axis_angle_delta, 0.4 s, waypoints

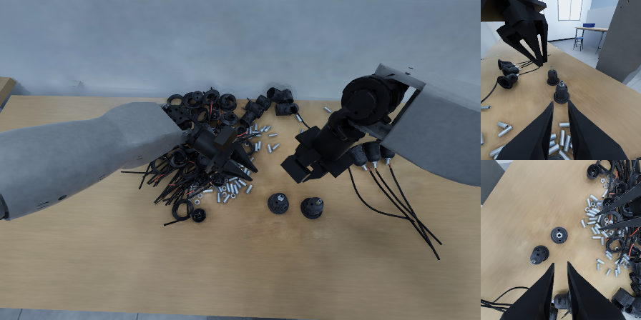R 428 4 128, -23 25 -94, 75 67 0, 21. L 434 117 96, -44 -86 -27, -89 46 -1, 24. Base. Head 0 62. Camera 247 122 573, 42 4 -91, 8 -100 -1

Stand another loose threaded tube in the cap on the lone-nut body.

right position: 0.4 -0.4 0.3; rotation: 0.37 0.88 -0.29 0.4; gripper: 2.2
left gripper: 2.4
base: 0.0 0.0 0.0
head: 0.0 0.1
